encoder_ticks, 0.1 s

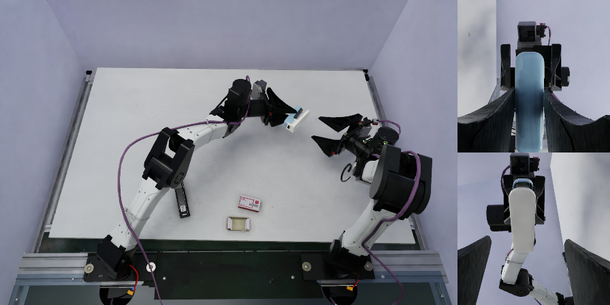R joints -22 104 36 57 -61 91, 389 -291 142, 77 63 -10, -19 8 -98, 79. L joints -38 149 120 20 43 -92, 445 -203 147, 17 -98 -13, 17 -10 98, 28. Camera -173 3 946, 51 0 -86, 0 -100 0
1793,3235,2457,2695,1350,3087,79,1615,3742,3417,2271,2532,996,28

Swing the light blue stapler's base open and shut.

1805,3247,2463,2759,1370,3132,80,1614,3741,3420,2275,2536,996,0
